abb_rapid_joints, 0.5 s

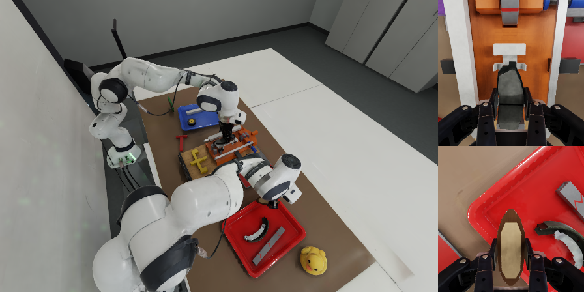R joints 11 14 -6 -110 0 124 37, 603 -342 99, -1 -2 -100, -51 -86 3, 37. L joints -42 20 3 -86 0 108 -38, 553 31 186, 0 1 -100, 3 -100 -1, 38. Camera 245 -528 951, 26 55 -79, 90 -43 0
T_ROB_R: MoveAbsJ [11.5,14.1,-6.0,-109.7,0.4,123.5,37.0], vmax, fine, tool0;
T_ROB_R: g_MoveTo 37.0;
T_ROB_L: MoveAbsJ [-42.2,20.1,3.1,-86.2,0.1,108.2,-37.5], vmax, fine, tool0;
T_ROB_L: g_MoveTo 38.1;

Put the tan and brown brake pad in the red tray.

T_ROB_R: MoveAbsJ [9.4,19.3,-6.4,-110.6,3.1,129.5,35.6], vmax, fine, tool0;
T_ROB_R: g_MoveTo 0.4;
T_ROB_L: MoveAbsJ [-42.2,19.6,2.9,-86.8,0.2,108.5,-37.5], vmax, fine, tool0;
T_ROB_L: g_MoveTo 0.2;
